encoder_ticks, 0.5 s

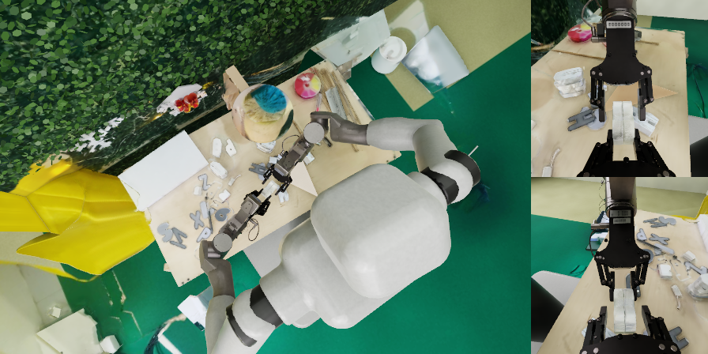R joints 21 34 -63 -75 6 -12 51, 247 11 91, -21 79 -57, 97 26 0, 51. L joints 20 31 26 -89 4 -11 -40, 236 47 83, 23 -84 -50, -97 -26 0, 26. Camera 102 138 1341, 15 -10 -98, -56 -83 0
2281,2431,1329,1194,2119,1910,2631,51,2271,2396,2343,1036,2098,1923,1589,26

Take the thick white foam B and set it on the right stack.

2283,2508,1357,1206,2166,1842,2675,51,2298,2374,2336,1016,2102,1956,1639,16
